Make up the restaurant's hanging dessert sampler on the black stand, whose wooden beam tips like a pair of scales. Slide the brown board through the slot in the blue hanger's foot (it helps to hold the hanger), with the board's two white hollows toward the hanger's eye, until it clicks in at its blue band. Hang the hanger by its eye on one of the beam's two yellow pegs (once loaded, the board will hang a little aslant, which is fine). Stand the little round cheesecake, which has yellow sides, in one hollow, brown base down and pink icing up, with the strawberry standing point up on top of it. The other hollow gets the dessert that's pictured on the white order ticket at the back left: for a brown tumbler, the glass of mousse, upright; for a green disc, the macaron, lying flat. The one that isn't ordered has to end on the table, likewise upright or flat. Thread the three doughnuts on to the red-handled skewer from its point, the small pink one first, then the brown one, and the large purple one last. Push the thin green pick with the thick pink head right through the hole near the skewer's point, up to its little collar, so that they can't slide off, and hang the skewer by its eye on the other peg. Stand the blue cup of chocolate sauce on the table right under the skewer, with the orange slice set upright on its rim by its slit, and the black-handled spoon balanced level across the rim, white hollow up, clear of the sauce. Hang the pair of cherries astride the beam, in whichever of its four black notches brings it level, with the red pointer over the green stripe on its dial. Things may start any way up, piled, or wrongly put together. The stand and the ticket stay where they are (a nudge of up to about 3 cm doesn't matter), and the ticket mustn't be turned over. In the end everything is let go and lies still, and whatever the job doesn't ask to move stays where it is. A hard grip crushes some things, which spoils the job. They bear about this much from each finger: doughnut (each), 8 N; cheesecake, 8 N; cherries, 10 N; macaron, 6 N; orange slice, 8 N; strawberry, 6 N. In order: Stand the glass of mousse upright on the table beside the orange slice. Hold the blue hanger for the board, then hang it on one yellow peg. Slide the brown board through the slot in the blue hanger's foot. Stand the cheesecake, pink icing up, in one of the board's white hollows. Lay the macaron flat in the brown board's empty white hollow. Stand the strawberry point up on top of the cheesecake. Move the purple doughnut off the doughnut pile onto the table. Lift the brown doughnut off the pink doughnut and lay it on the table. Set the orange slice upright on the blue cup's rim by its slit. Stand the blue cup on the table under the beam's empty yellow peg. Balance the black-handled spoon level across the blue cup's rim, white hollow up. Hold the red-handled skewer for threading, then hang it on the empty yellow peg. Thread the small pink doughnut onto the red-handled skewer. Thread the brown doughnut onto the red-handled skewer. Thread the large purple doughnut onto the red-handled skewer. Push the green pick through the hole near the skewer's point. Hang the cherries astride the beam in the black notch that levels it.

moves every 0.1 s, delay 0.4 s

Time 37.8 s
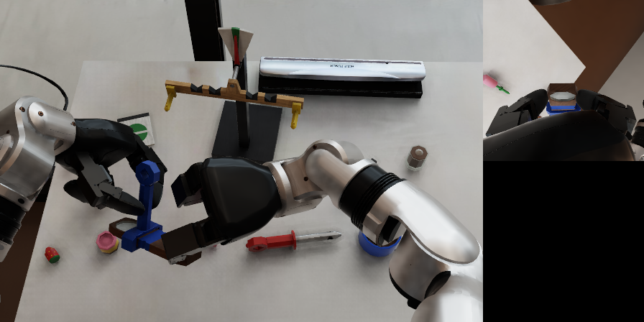C559 R471642311433571478450435443034e533618299 L461639322563521425550563560014e424616289

R494502504
R495502504
R498501502
hold
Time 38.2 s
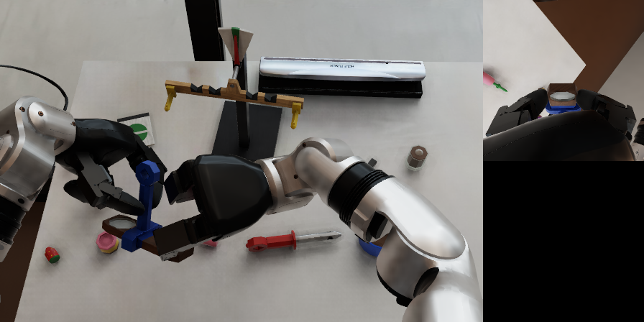C559 R470642312433571479450435443034e530618300 L461639322563521425550563560014e424616289

hold
hold
R500500501500500500525
R500501501500500500525
